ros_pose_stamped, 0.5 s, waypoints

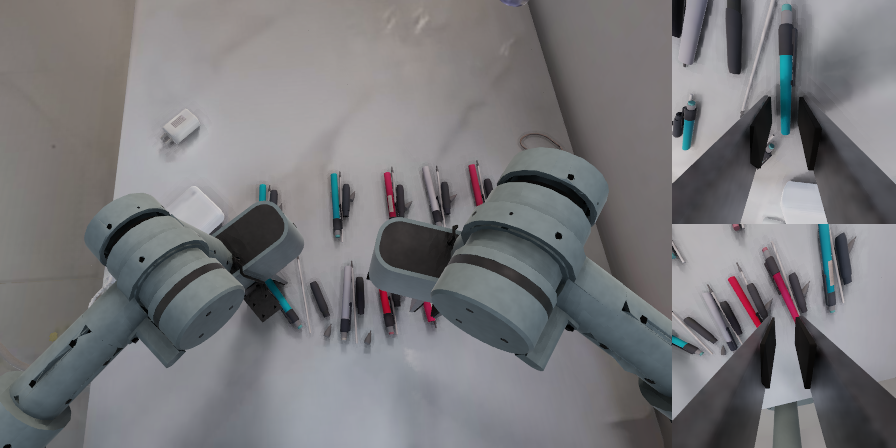R 528 -192 71, -1 0 -100, -26 -96 0, 18. L 567 7 17, 11 -16 -98, -56 80 -19, 26. Camera 439 -73 580, 35 -2 -94, -2 -100 2
right_pose: {position: {x: 0.5282, y: -0.1917, z: 0.0708}, orientation: {x: 0.991, y: -0.133, z: -0.004, w: 0.002}}
right_gripper: {position: 0.0183}
left_pose: {position: {x: 0.5665, y: 0.0066, z: 0.0175}, orientation: {x: -0.300, y: 0.949, z: -0.091, w: 0.028}}
left_gripper: {position: 0.0256}

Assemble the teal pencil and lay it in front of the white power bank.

right_pose: {position: {x: 0.5282, y: -0.1918, z: 0.0707}, orientation: {x: 0.991, y: -0.135, z: -0.003, w: 0.000}}
right_gripper: {position: 0.0180}
left_pose: {position: {x: 0.5663, y: 0.0067, z: 0.0166}, orientation: {x: -0.298, y: 0.950, z: -0.090, w: 0.027}}
left_gripper: {position: 0.0115}
